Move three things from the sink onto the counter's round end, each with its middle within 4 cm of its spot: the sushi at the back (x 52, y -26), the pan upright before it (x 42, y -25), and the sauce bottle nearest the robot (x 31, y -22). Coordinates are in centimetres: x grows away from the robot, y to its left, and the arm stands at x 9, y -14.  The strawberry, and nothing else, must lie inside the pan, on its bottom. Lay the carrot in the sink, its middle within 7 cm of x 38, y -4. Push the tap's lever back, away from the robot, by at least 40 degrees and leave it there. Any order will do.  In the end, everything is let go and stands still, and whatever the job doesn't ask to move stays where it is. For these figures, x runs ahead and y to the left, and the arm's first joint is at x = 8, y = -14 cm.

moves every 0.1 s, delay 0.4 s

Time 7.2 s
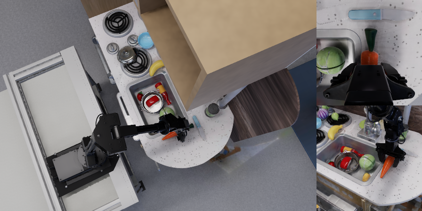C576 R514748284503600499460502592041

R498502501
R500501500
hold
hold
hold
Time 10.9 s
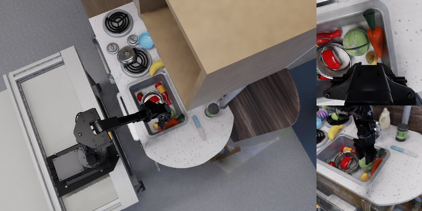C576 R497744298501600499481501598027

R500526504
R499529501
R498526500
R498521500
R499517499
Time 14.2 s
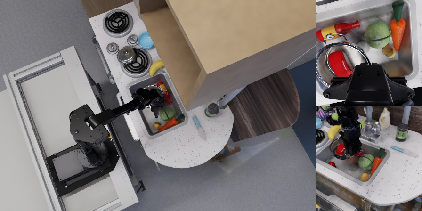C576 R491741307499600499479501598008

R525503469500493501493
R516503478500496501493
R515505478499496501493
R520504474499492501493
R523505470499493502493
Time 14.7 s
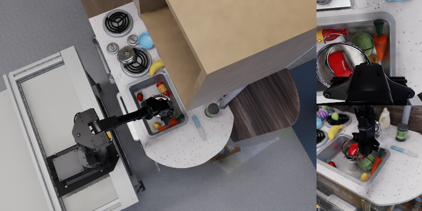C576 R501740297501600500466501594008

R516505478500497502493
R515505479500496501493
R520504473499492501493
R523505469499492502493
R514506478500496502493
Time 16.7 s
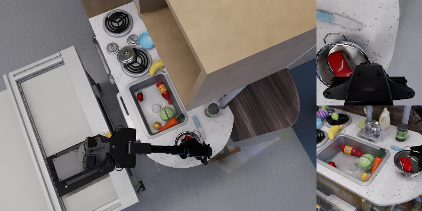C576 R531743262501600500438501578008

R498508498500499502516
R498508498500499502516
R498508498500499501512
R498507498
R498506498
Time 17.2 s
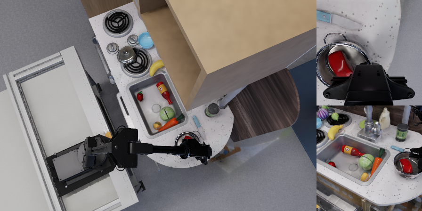C576 R531745262501600500437501578009

R498505498
R499503498
hold
hold
hold
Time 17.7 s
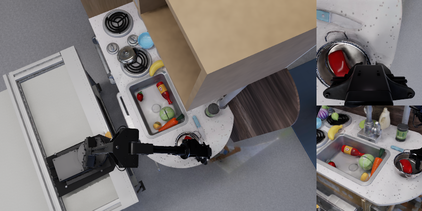C576 R531746262500600500437501578022

hold
R500493500
R500485500
R499478499500498500500
R496474499500497500500
R495475498501491500500
R493481497502485502500
R490485496502485503500
R489485498503485502500
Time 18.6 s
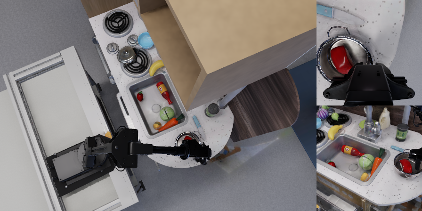C576 R529743262497600500435498576022

R488485498503485502517
R488485498503485503517
R492490499502493502509
R497494500
R498495501
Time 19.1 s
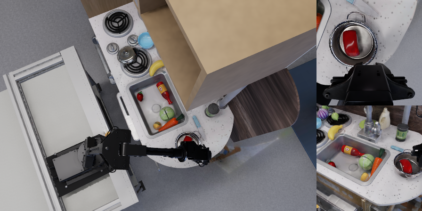C576 R526736260494600501417494555026

R499495501
R499496502
R499496502
R499497501
hold
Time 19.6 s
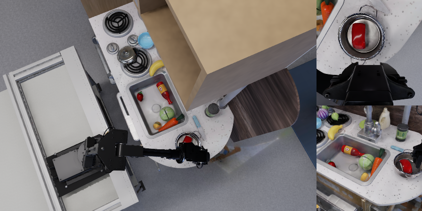C576 R523734259491600501412491546038

hold
hold
hold
R501504512
R501508524
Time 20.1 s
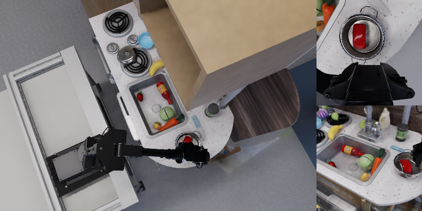C576 R523733259491600502412491546038

R501513531
R501517537
R500514524
R498520512
R498527507
R497529505
R497527503
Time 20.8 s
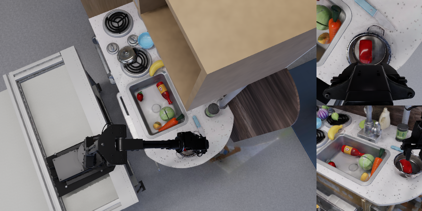C576 R524735269492600502412492547038

R497522503
R497518503
R498511503500500501462
R498507502500500501462
R500505502500500500471
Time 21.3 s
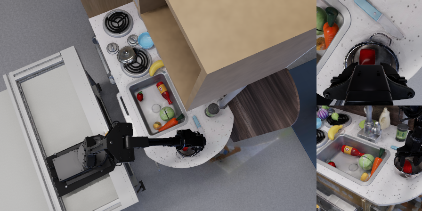C576 R523745271492600503412492546038

R500505502500500501471
R499505502500500501471
R500496502
R501486502
R503471501
R504459500
R506468500500500497490
R504486500500500497490
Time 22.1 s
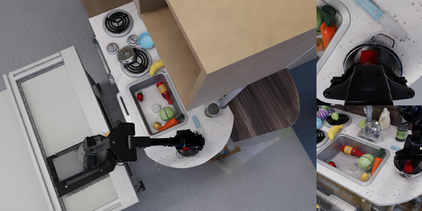C576 R522747272491600503412490546030

R502496499
R501496499
R501496499
R501496499
R501497500
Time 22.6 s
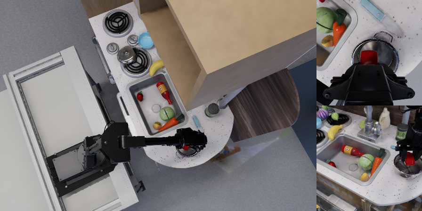C576 R522738272489599503412489546030

R501497500
R501498499
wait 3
R510500503500492500490
R518500506500484500490
R523504508500481500490
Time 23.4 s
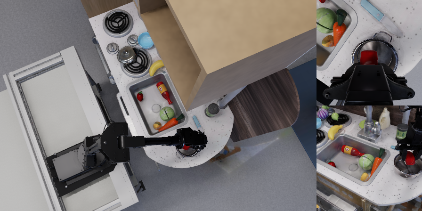C576 R522737272490599503412489546030

R521508509499481502490
R521508508499480501490
R522508507499479501490
R521509507499480502490
R522510507499480501490
R521512507499480501490
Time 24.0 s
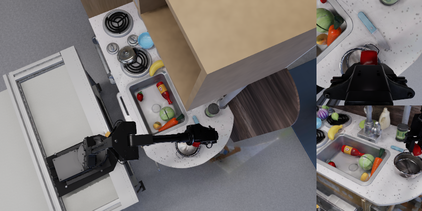C576 R532735275491600502403491524030

R520514507499480502490
R518518506498480502490
R515523505498482501490
R508519503499488501490
R503518502499493502490
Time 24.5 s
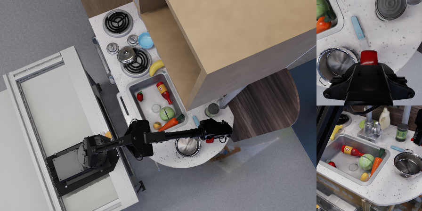C576 R544736278492600499401492489030

R503517501499494502490
R502518501499494502490
R501517501499495501490
R501513500499496501490
R500512500499497501490
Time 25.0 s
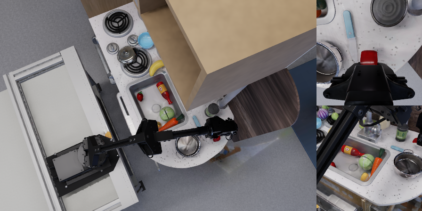C576 R551741280493600497405492469030

R499513500
R499514500
R499514500499497501490
R499512500499497501521
R499509500499498501521
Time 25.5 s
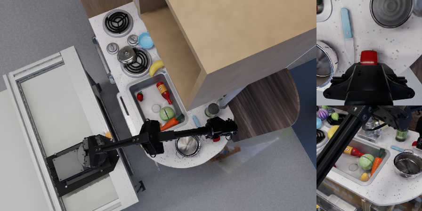C576 R551745280491600496406491466030

R499508500499498501517
R498508500
R498508500
R499507500
R499505500
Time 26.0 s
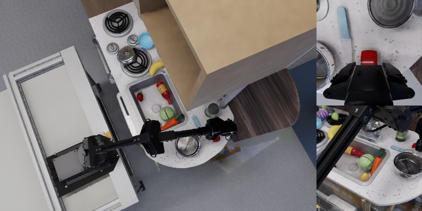C576 R552747280492600497406491466048

R499503500
hold
hold
hold
R500492500
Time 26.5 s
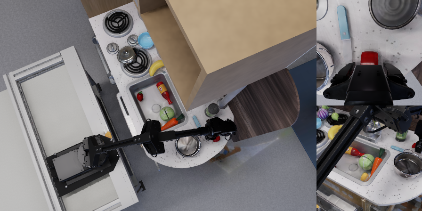C576 R551749280491600496407490465049

R500483501
R494473505501499498500
R489465508502499495500
R482469516505497489500
R475483522508496486500
R478491515506497492500
R478491517507497491500
R475493520509497487500
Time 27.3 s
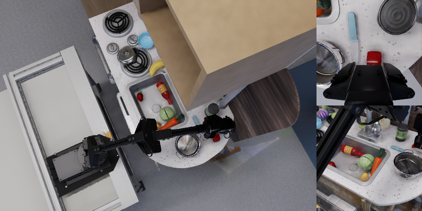C576 R549741282496600496408495462049

R479492515507498492500
R479491517507497491460
R475493520508497487460
R480493514506498492465
R479493517507497492485
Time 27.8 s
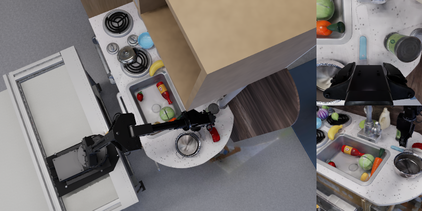C576 R538739291516599507412517456049

R475494520509497487500
R479493514506498492500
R479493516506497492500
R476493520509497487500
R479495515506498492500
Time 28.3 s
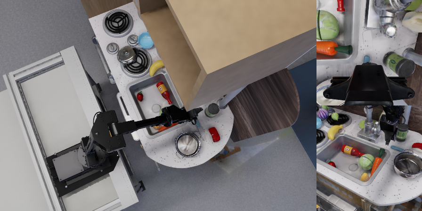C576 R528738299533592519420538453000

R494495518503499497500
R508494523503501497500
R514497519502500498500
R518499515
R519501509
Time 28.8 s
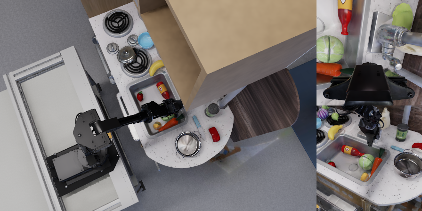C576 R518737308545584530431554452000

R518500507
R514500505
R510502503
R509503502
R507504502
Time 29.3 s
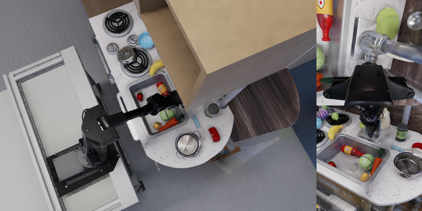C576 R525735316548581532433558453000

R505503500
R505503500
R506503501
R506504501
R506504501
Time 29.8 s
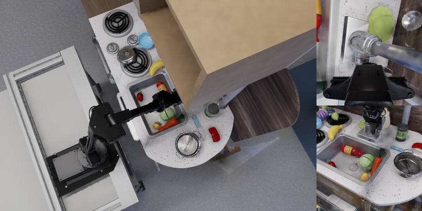C576 R530735319548581533434558453000

R504504500
R504504500
R504504500
R504504500
R504504500
